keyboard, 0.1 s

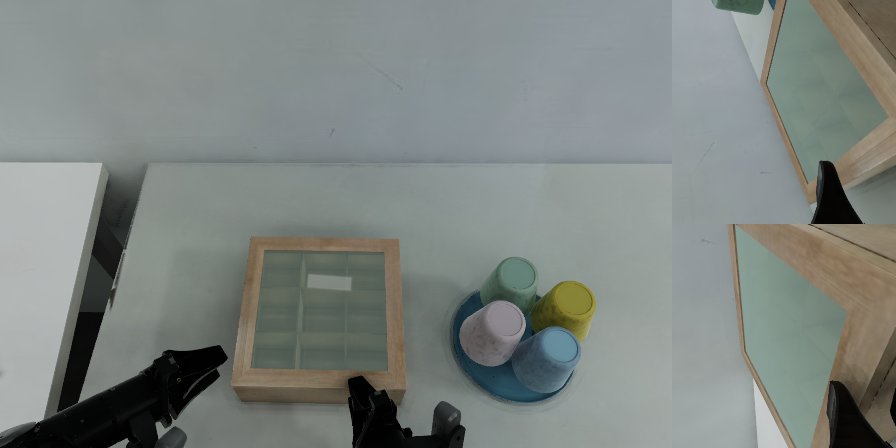R 23 678 175, -31 42 85, 1 90 -44, 26. L -161 625 196, 72 40 57, -37 91 -18, 40. Camera 763, -1 84 55, 100 1 0

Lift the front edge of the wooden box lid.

R> x10 L> x1
